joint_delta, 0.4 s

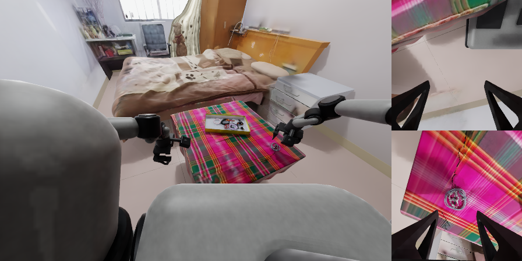R joints -63 65 -74 -70 -37 -49 -43, 431 -414 61, 0 0 -100, 61 80 0, 65. L joints -52 74 -75 -142 -6 58 -58, 334 181 80, -4 -1 -100, -100 -1 4, 89. Torso joints 333. Base. Camera 68 57 535, 68 -1 -73, 0 -100 1

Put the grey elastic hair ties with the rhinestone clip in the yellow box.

R543479512529456514539501 L500500500500500500500499 B500500500
